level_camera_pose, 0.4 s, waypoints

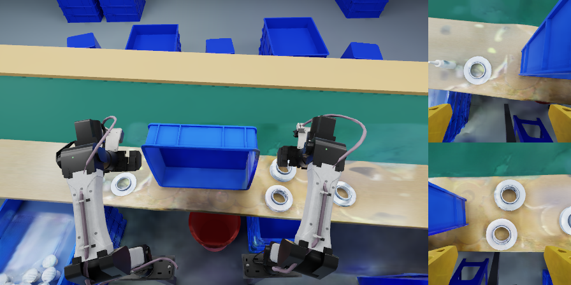R 270 680 398, 3 89 45, 100 1 -8, 83. L -312 670 388, -2 88 48, 100 0 4, 94. Camera 974, 0 82 57, 100 1 0
R568670349503589545600501492083 L422668347498588548600500504094

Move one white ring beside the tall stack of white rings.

R582681350505595531595505470082
